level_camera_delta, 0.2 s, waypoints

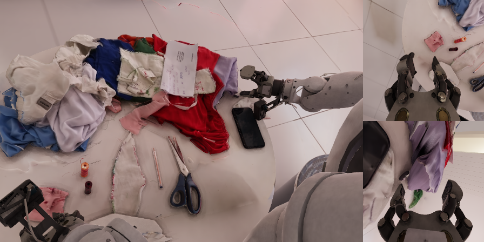R 442 767 700, -83 44 34, -41 -90 16, 100. L -75 655 142, -45 82 34, 61 0 80, 41. Camera 822, 24 81 53, 96 -28 0

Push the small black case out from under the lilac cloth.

R499501500500500500501 L500500500500500500501
